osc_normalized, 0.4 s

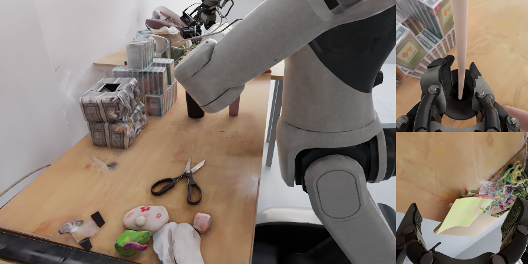R 376 -493 254, 26 -30 -92, 69 -61 39, 116. L 364 -257 182, 52 -67 -53, -77 -63 3, 18. Camera 132 714 484, 18 -85 -50, -98 -22 1

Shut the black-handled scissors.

[0.000, 0.000, 0.000, 0.000, 0.000, 0.000, -0.93, -0.090, 0.146, 0.119, -0.081, 0.001, -0.007, 0.08]
